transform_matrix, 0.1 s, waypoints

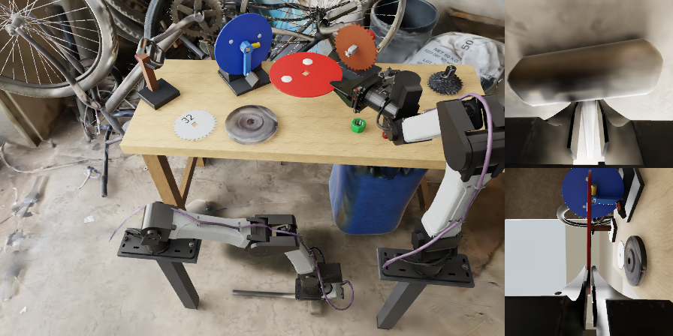R 396 -105 687, 69 72 0, -1 1 -100, 4. L 59 -53 20, -1 -10 -100, -100 -2 1, 21. Camera -410 -17 1332, 61 12 -78, 12 -99 -6
right matrix: 0.720 -0.008 0.694 0.396 -0.694 0.008 0.720 -0.105 -0.011 -1.000 0.000 0.687; gripper: 0.004
left matrix: 0.022 -1.000 -0.009 0.059 -0.995 -0.021 -0.097 -0.053 0.097 0.011 -0.995 0.020; gripper: 0.021

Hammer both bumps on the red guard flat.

right matrix: 0.727 -0.001 0.686 0.396 -0.686 0.006 0.727 -0.105 -0.005 -1.000 0.003 0.687; gripper: 0.000
left matrix: 0.031 -0.999 0.004 0.063 -0.996 -0.032 -0.087 -0.054 0.087 -0.002 -0.996 0.018; gripper: 0.000
